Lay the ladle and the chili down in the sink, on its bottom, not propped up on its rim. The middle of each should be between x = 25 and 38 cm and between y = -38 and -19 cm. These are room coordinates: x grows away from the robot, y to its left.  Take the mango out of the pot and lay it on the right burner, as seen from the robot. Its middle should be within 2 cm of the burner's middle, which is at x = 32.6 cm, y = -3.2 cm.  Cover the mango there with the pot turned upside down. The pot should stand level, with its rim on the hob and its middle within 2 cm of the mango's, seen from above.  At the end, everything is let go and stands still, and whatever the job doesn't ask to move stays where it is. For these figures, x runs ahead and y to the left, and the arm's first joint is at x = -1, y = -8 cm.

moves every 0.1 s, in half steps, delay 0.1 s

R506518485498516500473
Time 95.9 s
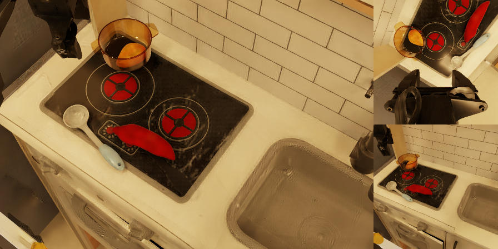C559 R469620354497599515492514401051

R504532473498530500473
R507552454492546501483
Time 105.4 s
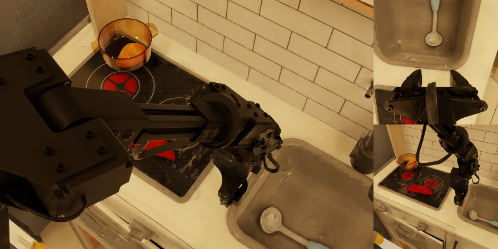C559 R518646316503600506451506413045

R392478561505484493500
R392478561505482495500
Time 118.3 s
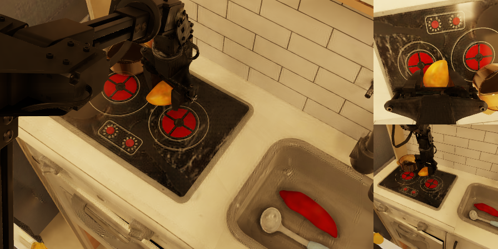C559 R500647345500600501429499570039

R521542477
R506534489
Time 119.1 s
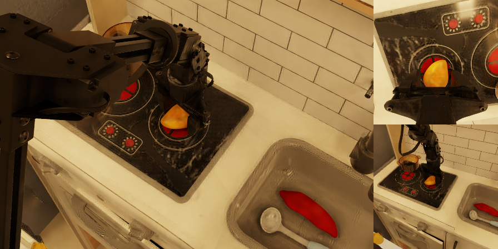C559 R502653343500600501430499572049

R502500502
R501494504502498498500
R500496502
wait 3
R505480503
R507460505
R497446509499496492500
R488436514498490484500
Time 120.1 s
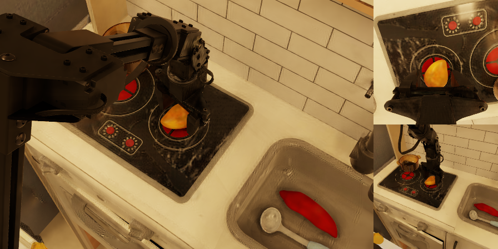C559 R503650342500600500430500571049

R465444524495480466493
R441454535490466451493
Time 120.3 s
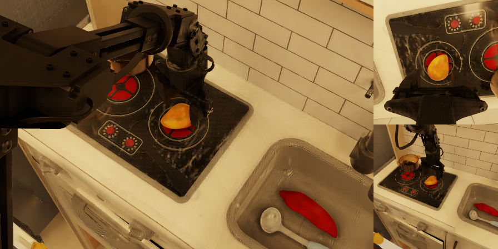C559 R503643343512599498428511568048

R417470549485454440495
R403484555482448434500
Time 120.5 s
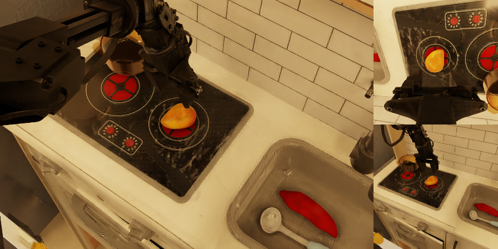C559 R498639347534594495424530558044

R393488557481446432500
R393490555479446432500
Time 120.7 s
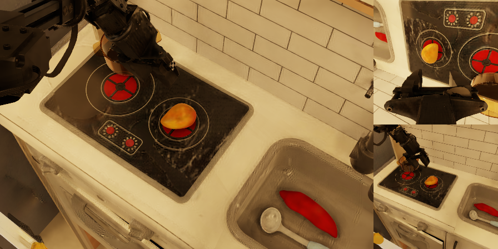C559 R491637352556582497426552543044

R393490555479446430500
R395492553481448430500
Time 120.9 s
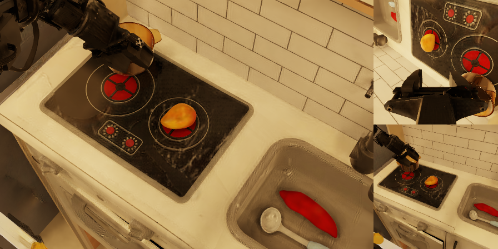C559 R484634358575566503436572526044

R402506548481450432500
R409522542481452432500
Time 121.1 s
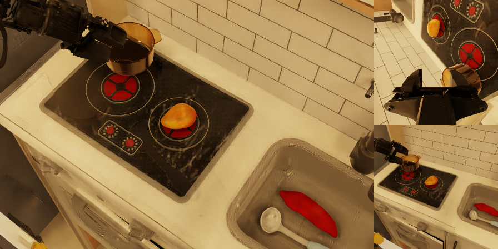C559 R476633363588546513452587511044

R428536531485462444500
R445544521487470455500
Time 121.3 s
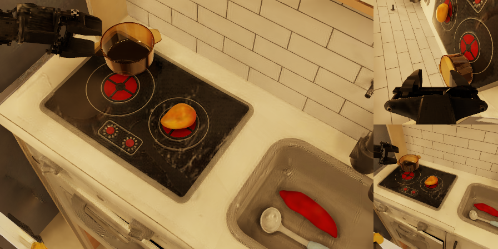C559 R469635367593528524471596501044

R469528507494484475500
R486514500499494492500
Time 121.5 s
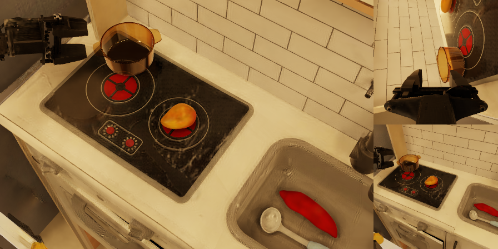C559 R467638368593521529479598496044

R500500498
R508498497500502500500
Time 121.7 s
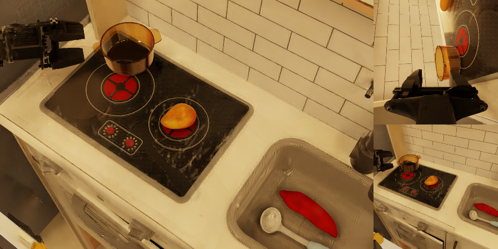C559 R466639368593520530481598496044

R504498499
hold
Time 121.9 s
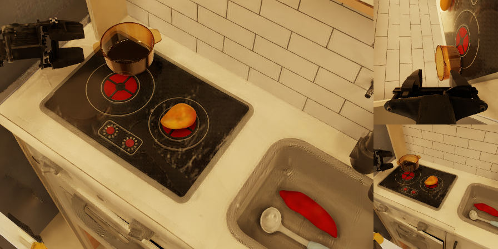C559 R466639368593519530481598496044

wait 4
R515508506
R528518512
R534516513
R540518508
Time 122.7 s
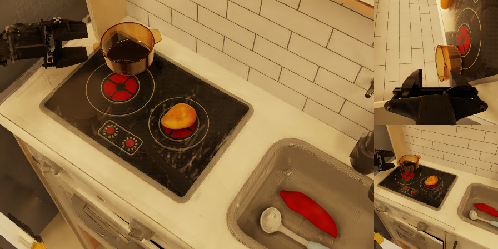C559 R469640369593519530482598495044

R525510506500500502488
R517504503502502502488
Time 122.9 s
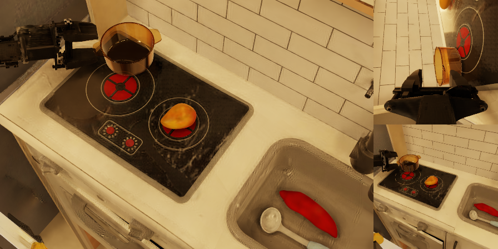C559 R471641370593519530481598496039

R510500500502502498484
R512498500501502494489
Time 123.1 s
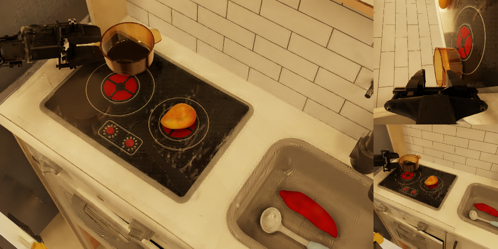C559 R472641370593519530481598496029

R512498500501502492484
R512498502503502493489
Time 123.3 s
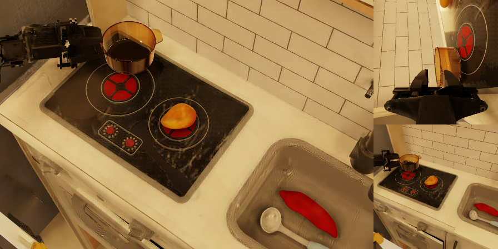C559 R473641370594518530483598496019

R512498502503502493488
R514498502503502493493
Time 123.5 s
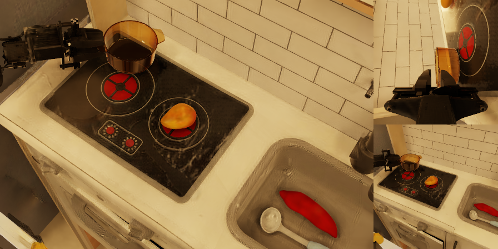C559 R473641370594516530484599497010

R515502504502500498490
R513504504500500500495
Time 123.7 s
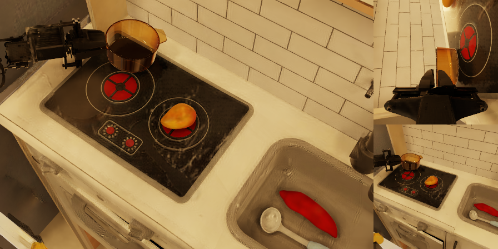C559 R474641370594515530486599497002

R511502504
R511498504500500502500
